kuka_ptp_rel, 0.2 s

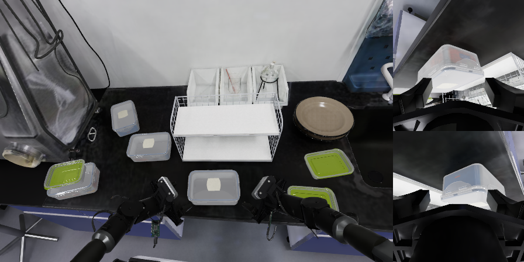R joints 29 87 -34 99 19 -118, 274 -71 92, 42 60 -68, -82 57 -1, 86. L joints -7 65 -22 -64 26 98, 246 189 106, 55 -46 -70, 73 67 14, 84. Camera 3 5 813, 59 18 -79, 12 -98 -13

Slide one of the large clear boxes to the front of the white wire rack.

R: PTP_REL {A1 -0.21, A2 -0.03, A3 -0.11, A4 -0.94, A5 0.32, A6 1.11}
L: PTP_REL {A1 0.10, A2 0.02, A3 -0.16, A4 0.37, A5 0.11, A6 -0.29}
L: GRIP(85.8)
